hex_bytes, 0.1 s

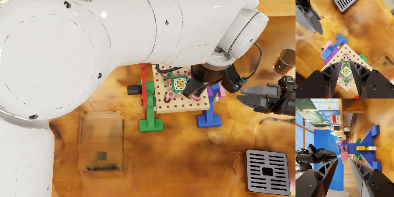R 262 656 305, -98 0 20, 0 100 0, 35. L 127 602 303, -1 100 4, -67 2 -74, 31. Camera 784, 0 91 42, 100 0 0

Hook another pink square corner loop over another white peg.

80080080080080080099F7F67F77EB8797B289EA7B
